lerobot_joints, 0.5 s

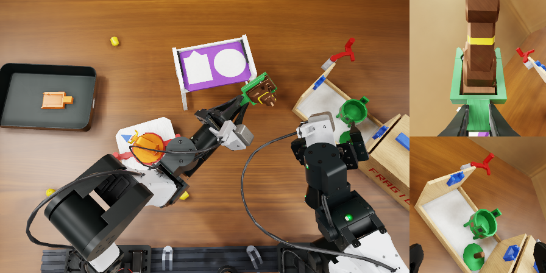R joints 23 42 26 -19 41 -17, 263 -255 189, 83 -35 -44, -4 -81 58, 91. L joints -42 104 30 81 1 40, 326 -60 204, 72 -69 11, -48 -60 -63, 18. Camera 29 22 903, 30 0 -95, -1 -100 0
{"right_j1.pos": 23.0, "right_j2.pos": 41.5, "right_j3.pos": 25.8, "right_j4.pos": -19.2, "right_j5.pos": 41.1, "right_j6.pos": -16.7, "right_grip.pos": 95, "left_j1.pos": -42.0, "left_j2.pos": 104.5, "left_j3.pos": 29.9, "left_j4.pos": 81.1, "left_j5.pos": 0.7, "left_j6.pos": 40.1, "left_grip.pos": 18}

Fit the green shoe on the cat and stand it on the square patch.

{"right_j1.pos": 12.0, "right_j2.pos": 57.2, "right_j3.pos": 36.1, "right_j4.pos": -26.3, "right_j5.pos": 34.3, "right_j6.pos": 7.5, "right_grip.pos": 96, "left_j1.pos": -46.7, "left_j2.pos": 100.5, "left_j3.pos": 33.2, "left_j4.pos": 71.0, "left_j5.pos": -22.2, "left_j6.pos": 25.7, "left_grip.pos": 3}
